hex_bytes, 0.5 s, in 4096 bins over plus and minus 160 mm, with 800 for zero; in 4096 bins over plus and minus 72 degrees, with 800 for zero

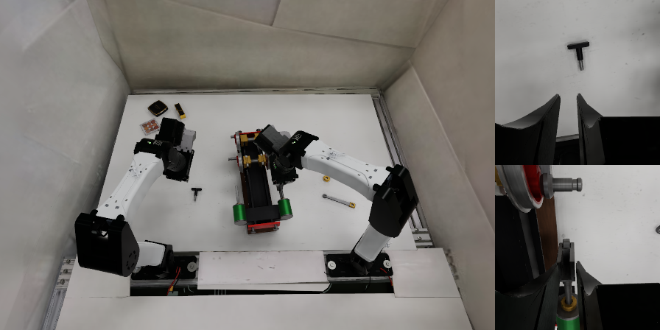R 102 816 423, -4 94 33, 99 -1 13, 18. L -213 812 434, 8 93 37, 98 -1 -20, 19. Camera 953, 0 86 51, 100 0 0

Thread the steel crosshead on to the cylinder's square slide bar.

7987FB7DB800800800FFF800800800800800800CC0
